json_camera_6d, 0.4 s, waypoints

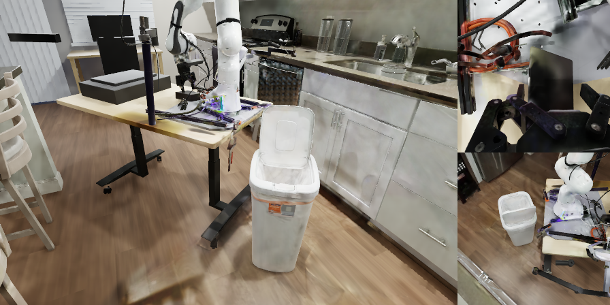R -251 -385 1578, 16 92 37, -56 39 -73, 88. Camera 314, 0 -87 -49
{"arm": {"position": [-0.251, -0.385, 1.578], "rotation": [0.814, 0.085, -0.575, -0.558, 0.392, -0.732], "gripper": 0.088}}

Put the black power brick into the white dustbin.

{"arm": {"position": [-0.245, -0.352, 1.592], "rotation": [0.814, 0.079, -0.575, -0.554, 0.400, -0.730], "gripper": 0.088}}
